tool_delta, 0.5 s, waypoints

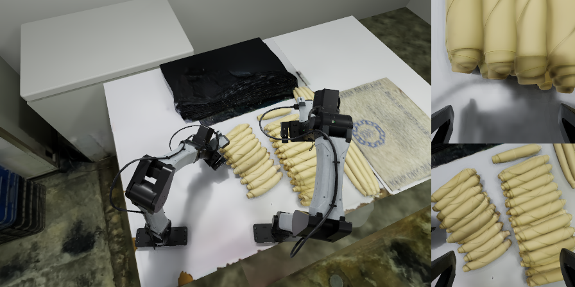R 279 674 419, -4 88 47, 100 0 7, 98. L 4 931 462, 41 85 31, 62 -1 -79, 98. Camera 985, 0 87 49, 100 0 0

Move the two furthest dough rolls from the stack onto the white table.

L498496514502501500500
